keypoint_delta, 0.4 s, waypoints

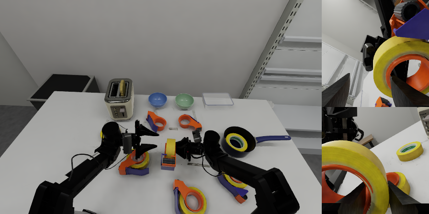R 62 654 372, -99 4 11, 11 49 87, 27. L -13 569 354, 100 0 -2, -1 85 -53, 49. Camera 802, 1 72 70, 100 -2 0

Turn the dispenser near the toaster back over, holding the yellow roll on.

R508493544526594576534569523 L483504474503495519495525541
